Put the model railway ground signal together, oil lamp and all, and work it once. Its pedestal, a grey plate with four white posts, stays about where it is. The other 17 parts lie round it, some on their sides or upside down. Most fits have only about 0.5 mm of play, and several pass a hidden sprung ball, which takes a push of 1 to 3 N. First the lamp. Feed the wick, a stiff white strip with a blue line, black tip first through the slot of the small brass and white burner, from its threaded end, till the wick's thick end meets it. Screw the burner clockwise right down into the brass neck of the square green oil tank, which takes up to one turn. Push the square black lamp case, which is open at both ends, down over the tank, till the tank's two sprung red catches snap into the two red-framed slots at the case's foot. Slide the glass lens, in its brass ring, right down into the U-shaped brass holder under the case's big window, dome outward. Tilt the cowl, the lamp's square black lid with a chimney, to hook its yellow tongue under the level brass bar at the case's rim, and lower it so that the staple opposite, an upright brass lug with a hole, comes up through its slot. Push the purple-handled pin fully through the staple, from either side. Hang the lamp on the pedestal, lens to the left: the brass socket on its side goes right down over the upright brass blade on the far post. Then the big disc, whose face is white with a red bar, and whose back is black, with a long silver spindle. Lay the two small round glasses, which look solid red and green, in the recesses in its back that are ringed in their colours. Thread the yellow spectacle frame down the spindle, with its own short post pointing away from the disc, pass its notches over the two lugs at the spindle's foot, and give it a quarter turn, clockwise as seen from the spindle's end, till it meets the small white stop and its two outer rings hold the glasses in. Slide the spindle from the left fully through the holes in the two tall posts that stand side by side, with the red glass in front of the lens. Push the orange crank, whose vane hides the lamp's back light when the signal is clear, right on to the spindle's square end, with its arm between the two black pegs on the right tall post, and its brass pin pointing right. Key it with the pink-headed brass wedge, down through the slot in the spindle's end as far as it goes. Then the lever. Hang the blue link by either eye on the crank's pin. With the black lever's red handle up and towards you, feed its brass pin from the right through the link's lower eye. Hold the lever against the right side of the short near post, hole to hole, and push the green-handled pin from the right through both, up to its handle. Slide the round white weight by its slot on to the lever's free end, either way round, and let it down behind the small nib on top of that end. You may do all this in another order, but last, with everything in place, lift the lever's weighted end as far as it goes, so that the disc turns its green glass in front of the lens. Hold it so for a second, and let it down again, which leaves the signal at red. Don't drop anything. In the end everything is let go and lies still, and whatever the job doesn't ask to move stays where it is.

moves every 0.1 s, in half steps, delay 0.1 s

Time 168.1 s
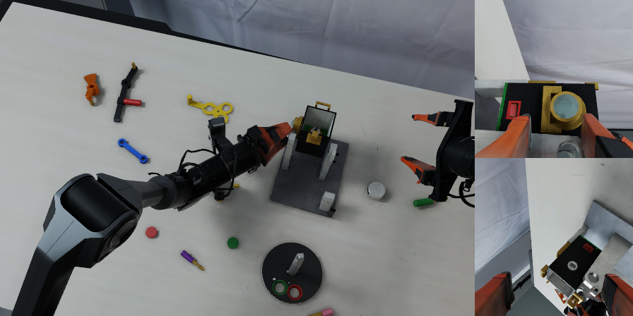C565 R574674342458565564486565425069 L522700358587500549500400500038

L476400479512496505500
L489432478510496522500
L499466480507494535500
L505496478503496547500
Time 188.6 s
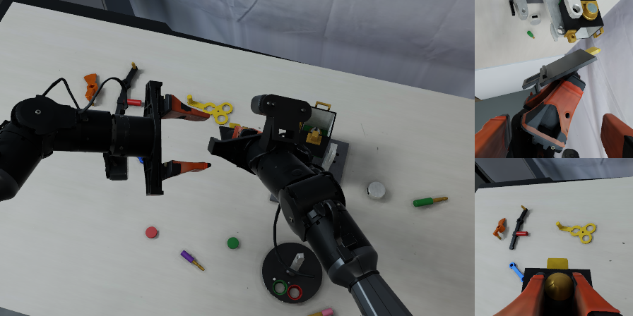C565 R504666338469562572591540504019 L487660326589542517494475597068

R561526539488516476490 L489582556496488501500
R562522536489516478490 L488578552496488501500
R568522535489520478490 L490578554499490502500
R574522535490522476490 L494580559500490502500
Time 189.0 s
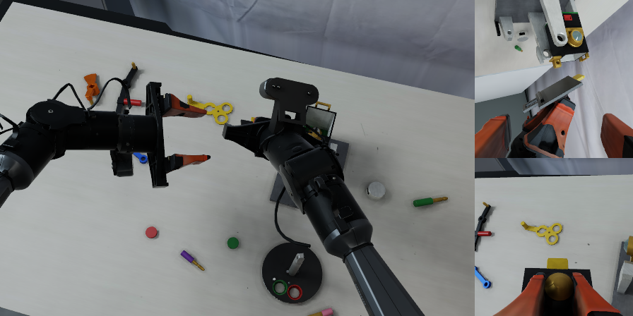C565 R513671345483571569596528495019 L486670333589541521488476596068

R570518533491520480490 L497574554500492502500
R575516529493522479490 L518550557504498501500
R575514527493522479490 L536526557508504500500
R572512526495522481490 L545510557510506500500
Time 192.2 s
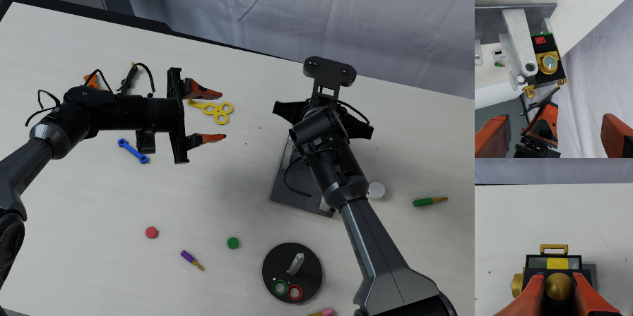C565 R540681355521576561595500468019 L492680348589540523489471595068

R496508509
R496508509
R498510507
R497508505
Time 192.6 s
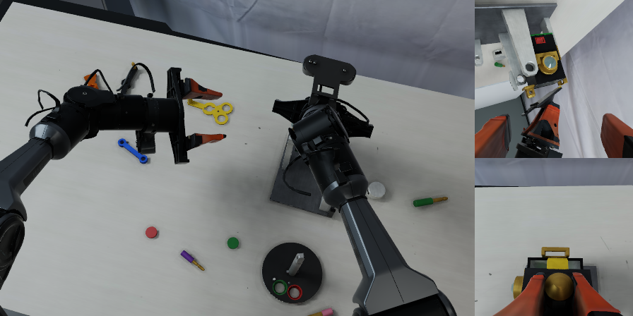C565 R540681356521576562595500469019 L492680348589540523489471595068

R499508504
R497508503
R499510502
R499508502
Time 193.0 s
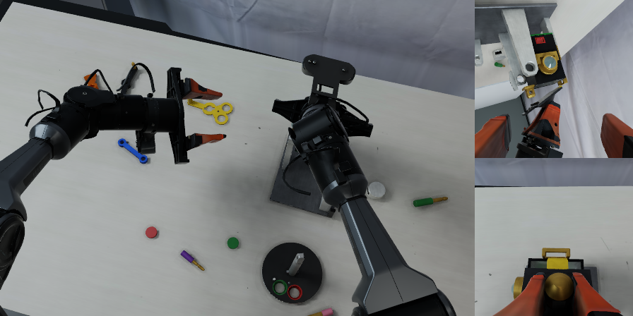C565 R540681356521576562595499469019 L492680348589540523489471595068

R499504502
hold
hold
hold
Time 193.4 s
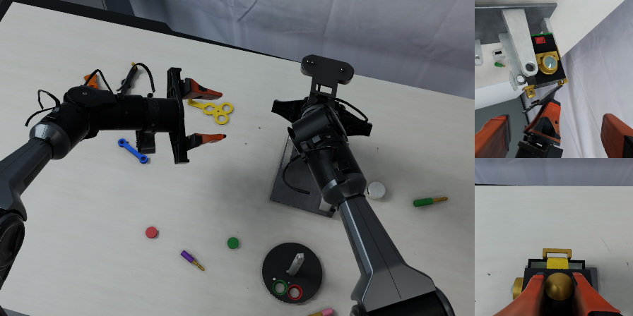C565 R539681357521576562595499470019 L492680348589540523489471595068

hold
R501504504499502502490
R502508508
R502510510
R503510512
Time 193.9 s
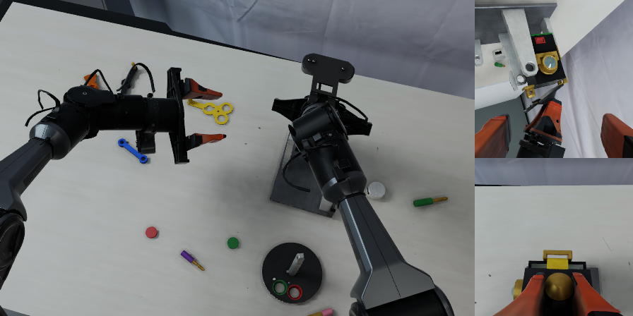C565 R540682358520576561595499469019 L492680348589540523489471595068

R503508514
R503506512
R504504509
R501502506
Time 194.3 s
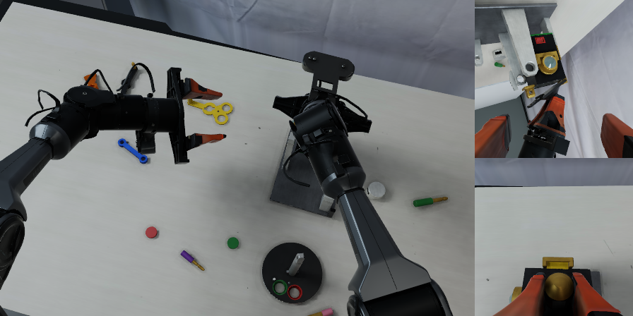C565 R540684360520577561595499469019 L492680348589540523489471595068

R501500504
R501500504
hold
hold
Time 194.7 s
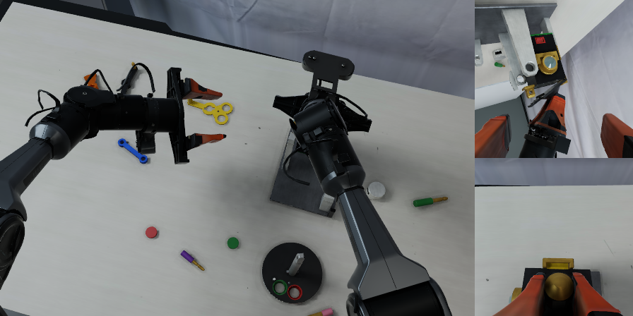C565 R540684360521577560595499469020 L492680348589540523489471595068

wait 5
R500502500506500499490
R497502497514502497490
R497504495519500495490
R497504495521500493490
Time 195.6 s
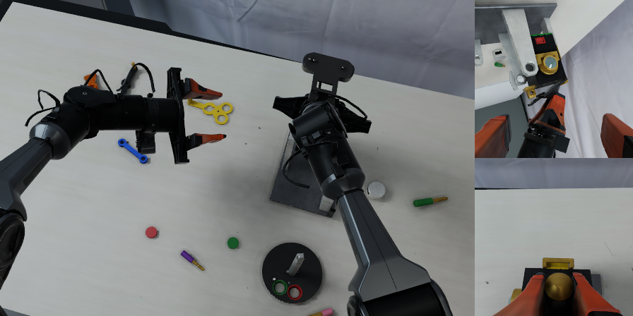C565 R540684360522573564595500469020 L492680348589540523489471595068

R497504495521500493490
R497504495520500491490
R497504495520500491490
R497504495521500493490
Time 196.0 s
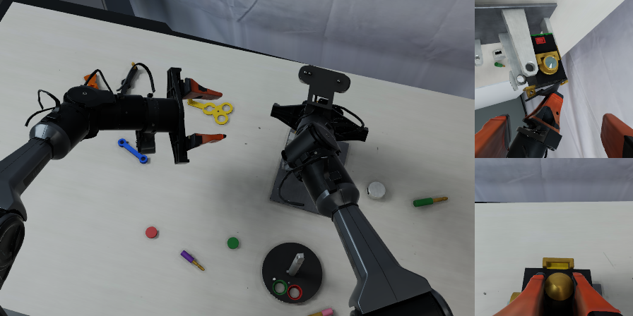C565 R540685359525565572595499468020 L492680348589540523489471595068

R497504495523500492490
R499504494523500492490
R499504494522500490490
R499504494520500491490
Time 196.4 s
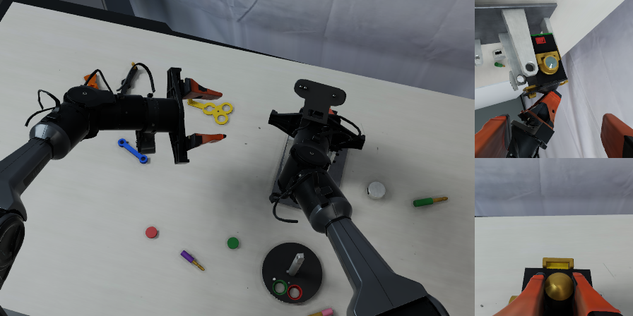C565 R540685359528554580595500468020 L492680348589540523489471595068

R499506494515500494490
R499506496507498496490
R501506496
R500500500
